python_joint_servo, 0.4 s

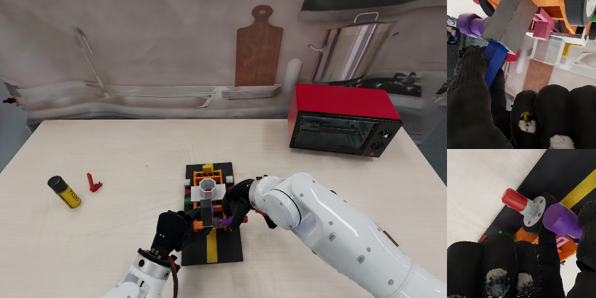R joints -68 -58 45 -103 -49 7 48, 392 -27 96, -47 45 -76, -88 -16 44, 32, tips -10 -132 194, -2 -178 190, -4 -127 90, 6 -125 86, 10 -127 69. L joints 98 -58 -48 -97 55 6 42, 370 28 137, 27 -84 -46, 92 8 38, 10, tips -14 149 186, -14 161 176, -11 134 94, -1 132 79, 10 126 67. Camera 93 -15 699, 68 1 -73, 0 -100 -2
right.servo_j([-1.181, -1.011, 0.784, -1.798, -0.862, 0.122, 0.830])
right.gripper.move(0.032)
right.move_thumb(-0.010, -0.132, 0.194)
right.move_index(-0.002, -0.178, 0.190)
right.move_middle(-0.004, -0.127, 0.090)
right.move_ring(0.006, -0.125, 0.086)
right.move_little(0.010, -0.127, 0.069)
left.servo_j([1.715, -1.005, -0.841, -1.692, 0.955, 0.113, 0.729])
left.gripper.move(0.010)
left.move_thumb(-0.014, 0.149, 0.186)
left.move_index(-0.014, 0.161, 0.176)
left.move_middle(-0.011, 0.134, 0.094)
left.move_ring(-0.001, 0.132, 0.079)
left.move_little(0.010, 0.126, 0.067)

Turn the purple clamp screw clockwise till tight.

right.servo_j([-1.333, -0.926, 0.752, -1.927, -1.082, 0.217, 0.554])
right.gripper.move(0.035)
right.move_thumb(-0.009, -0.132, 0.194)
right.move_index(-0.001, -0.177, 0.190)
left.gripper.move(0.000)
left.move_thumb(-0.015, 0.150, 0.186)
